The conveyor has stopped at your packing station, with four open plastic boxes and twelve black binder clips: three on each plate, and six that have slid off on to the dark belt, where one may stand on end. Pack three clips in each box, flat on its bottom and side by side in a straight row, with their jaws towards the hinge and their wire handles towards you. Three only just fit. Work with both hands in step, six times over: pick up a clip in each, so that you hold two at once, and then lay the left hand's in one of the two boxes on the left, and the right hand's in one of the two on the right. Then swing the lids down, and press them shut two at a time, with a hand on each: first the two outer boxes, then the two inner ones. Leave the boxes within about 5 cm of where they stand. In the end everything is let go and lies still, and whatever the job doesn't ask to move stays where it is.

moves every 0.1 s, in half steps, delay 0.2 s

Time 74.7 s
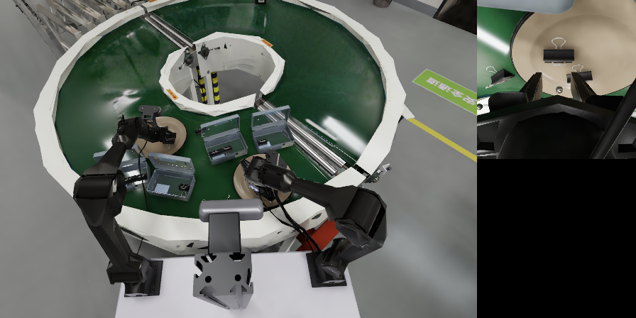C558 R512698348506595532442477578036 L419701405508586551401503510034

R504504500 L500496502
hold
hold
hold
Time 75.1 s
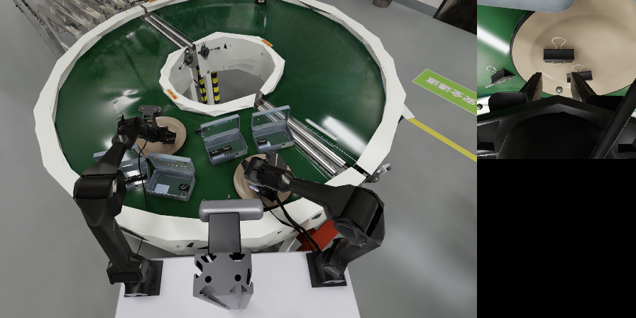C558 R514699348509595531441480578036 L419701405508586551401504509034

hold
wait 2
R504516502496502496500 L500518504500500500508
R506528504494502492500 L502532508500500500508
R506526504494502494500 L502532508
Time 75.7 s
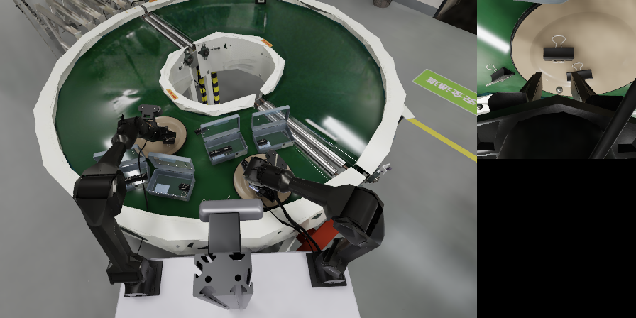C558 R514700348509595531441481578036 L419700405508585552401504509036

R508524508494504494500 L502542508
R510522510494504494500 L502544506
R508520508496504496500 L502540506
R506516508496504496500 L502536504
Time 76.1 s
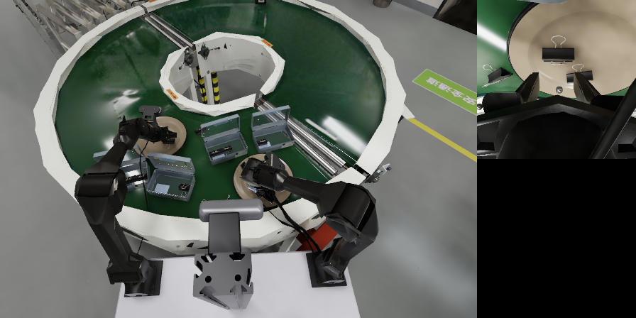C558 R515704348514595527441486579036 L419703407508585553400504509041

R504512508498504498500 L502534504
R504512508498504498500 L500532504
R502506508 L500528500
R502508508498504500500 L502528500
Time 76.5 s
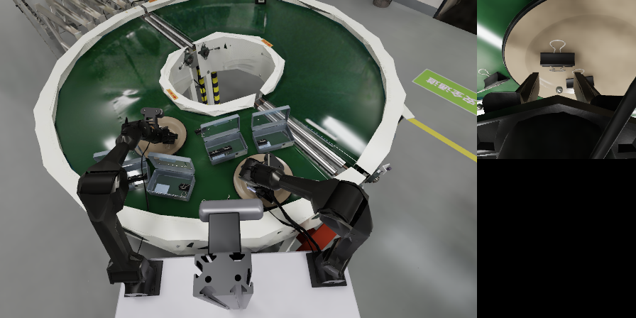C558 R516708349518595524441491580036 L419706408508585552400504508041

R502508510498504498500 L502528500
R500506508 L502526500
R500500506 L502522498
R500496506 L502518498
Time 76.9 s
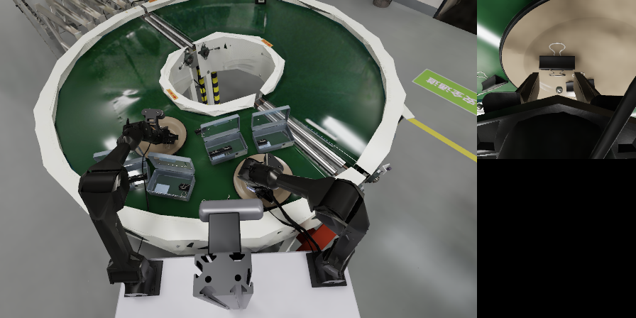C558 R517710349520595522441493581036 L419708409508585552400504508041

R500494506 L502516498
R502494504 L502512498
R502494504 L502508498
R502494504
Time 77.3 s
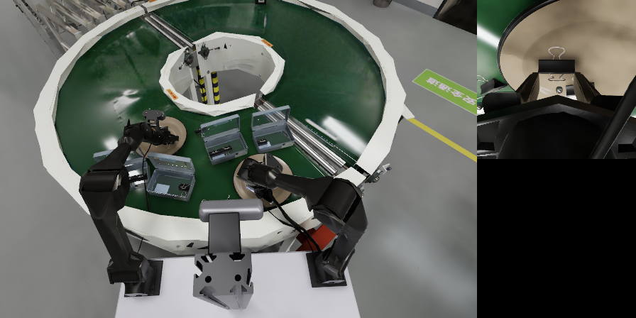C558 R516711350520595522442494581036 L419710409508585552400504509041

R500494502
R500496500
hold
hold
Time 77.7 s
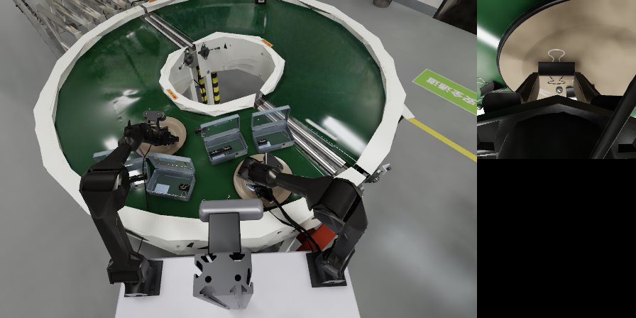C558 R516710350520595522442493581036 L419711408508585552400504509041

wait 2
R500498500500502502465 L500500500500500500460
R500498500500502502465 L500500500500500500460
R500498500500502502479 L500500500500500500474
R500500498500500500481 L500500500500500500482
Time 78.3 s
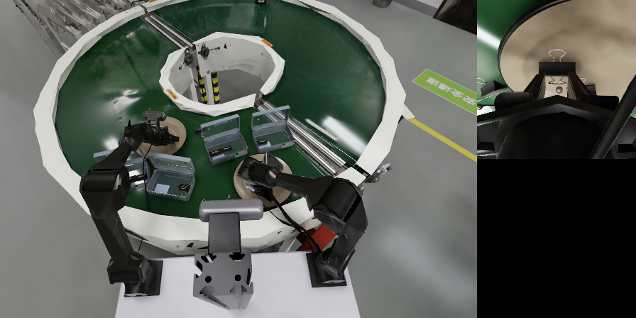C558 R517710350520595522442493581021 L419711408508585552400504509023

R498500498500500500481 L500500500500500500482
R498500498500500500481 L500500500500500500482
R502482502502498502490 L500480500
R504464506502494502490 L500460498
R507454524502484502490 L504434494498500500490
R512454541502476500490 L506408490498500500490
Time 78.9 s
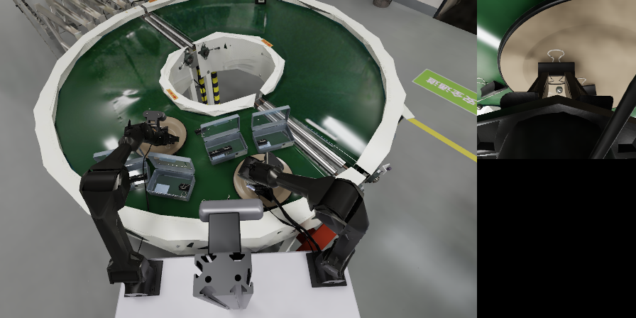C558 R517709351520595523442492581021 L419711408508585551400504509019

R510470535502478500490 L504420492
R510478537504476500490 L503420484498500500490
R510480543504474500490 L503418476
R510478550504472500490 L503412470498502500490
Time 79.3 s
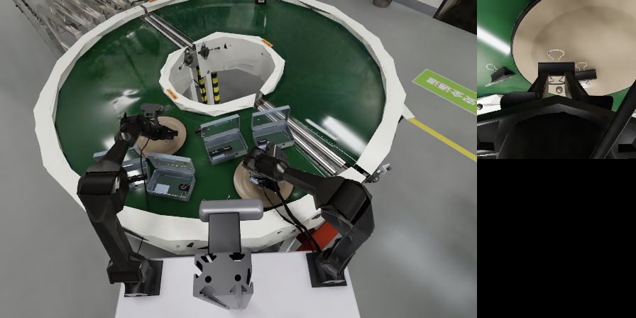C558 R519702355517595525435491575021 L421701407509586550401504510019

R507476558506468502490 L504408464
R505474560506466502490 L504408458
R505476558508466502490 L502414454
R503474560508466502490 L502418446502500502490
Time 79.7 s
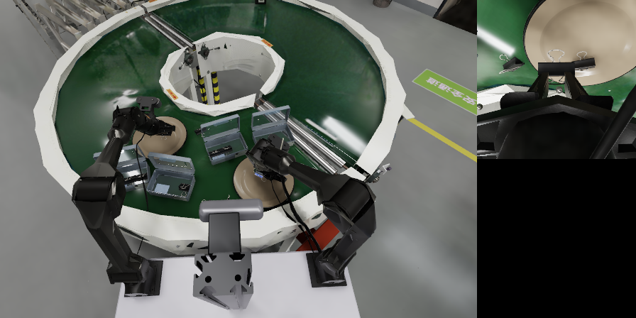C558 R522699362515595527425493566021 L422688403510587549401505511019

R503476562508466504490 L503424440504500502490
R501476564508466504490 L505430438
R501478566508464504490 L505448430504500500490
R501480566508464502490 L504462422
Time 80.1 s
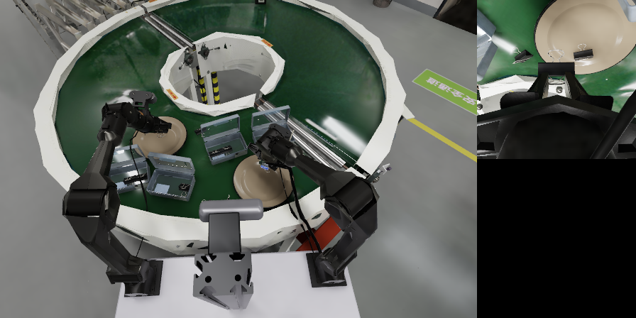C558 R525695370510595530415492552021 L423675395510585551401504513019

R501480566510466504490 L504472420504500500490
R501480566510466504490 L506484418
R499480568510466504490 L506498418504500500490
R499480568512466505490 L504504422
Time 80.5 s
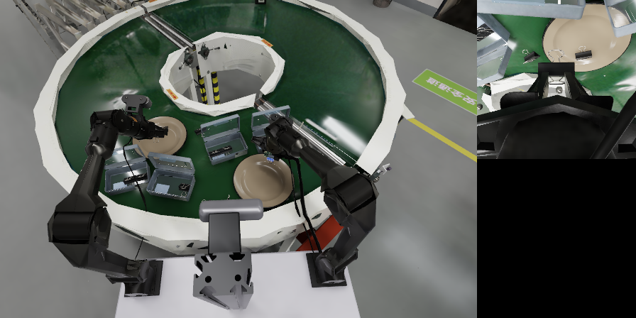C558 R528693378505595531407493537021 L424667382510584553401504514019

R497484566512466505490 L503506424
R497486564512466507490 L503508424502500502490
R497486564512466507490 L503512426
R495486564512466507490 L501524430502500502490
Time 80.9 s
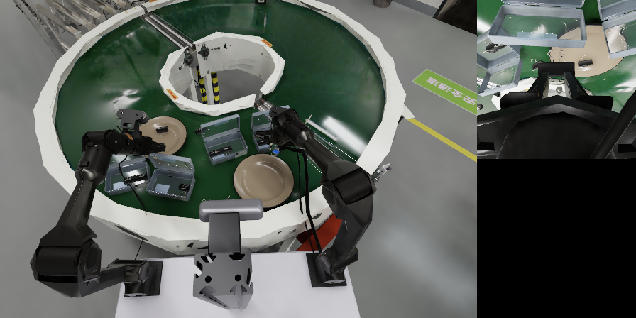C558 R531692386500595531402493520021 L425666367511582556401503515019

R495486564512466507490 L501538432502500502490
R495486560512468507490 L501544440
R495484556510468504490 L502564466502500502490
R496482554510468504490 L502582490502500502490
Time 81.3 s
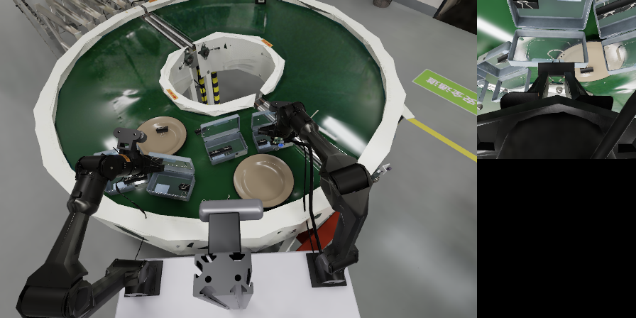C558 R533693393494595530400493503021 L426668352512581558401502517019

R494480550508470506490 L502590506504500502490
R492484548510470506490 L503590520
R490488544510472506490 L505582528504502502490
R488490540512476507490 L507572530
